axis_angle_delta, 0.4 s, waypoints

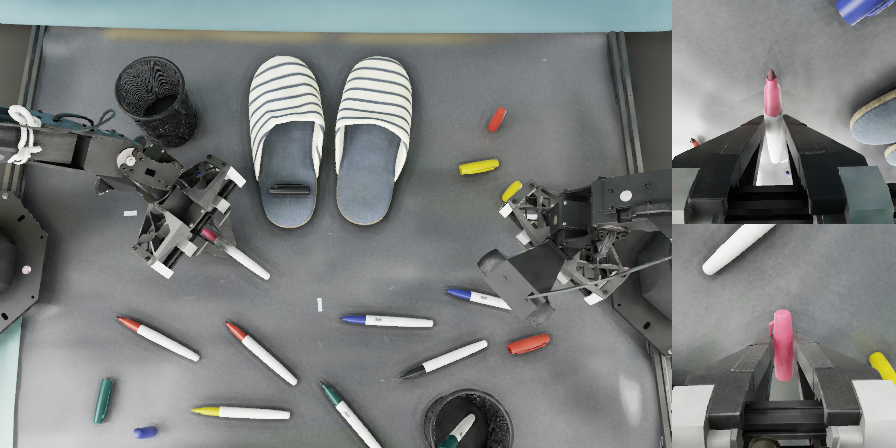R 21 -273 38, 0 2 -100, 75 67 1, 11. L 31 133 30, -23 -38 -89, 82 -57 3, 10. Camera -159 -21 784, 28 1 -96, 2 -100 -1

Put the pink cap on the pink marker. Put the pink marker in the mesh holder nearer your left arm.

right position: -1.7 2.7 7.6; rotation: 0.99 0.01 -0.17 15.9; gripper: 0.0
left position: -1.5 -1.0 5.5; rotation: -0.45 -0.40 -0.79 27.8; gripper: 0.0
